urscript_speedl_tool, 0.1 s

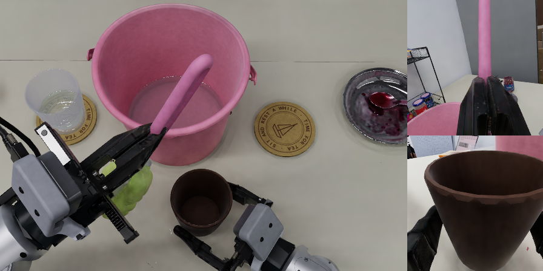R 0 616 176, -82 10 57, 57 1 82, 73. L -44 365 173, 79 -19 59, 62 19 -76, 2. Camera 693, 0 91 42, 100 0 0

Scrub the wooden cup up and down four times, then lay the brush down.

speedl(in_tool([0.008, 0.121, -0.077, -0.29, 0.00, 0.02]), a=5) # right
rq_move(156) # right
speedl(in_tool([-0.047, -0.007, 0.004, -0.18, -0.63, 0.31]), a=5) # left
rq_move(255) # left
